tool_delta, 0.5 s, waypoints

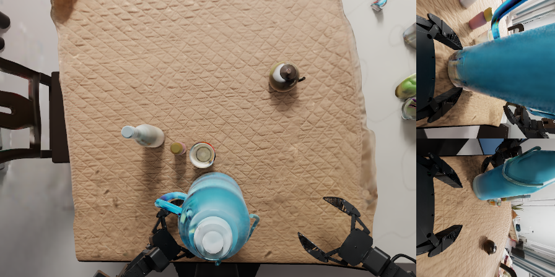R 239 750 -169, -68 55 48, 58 0 81, 105. L -54 825 -190, 70 48 54, 61 0 -79, 105. Camera 855, -3 100 4, 100 3 0

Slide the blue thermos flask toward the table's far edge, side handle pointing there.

R486521505506504496500 L528513531492501505500
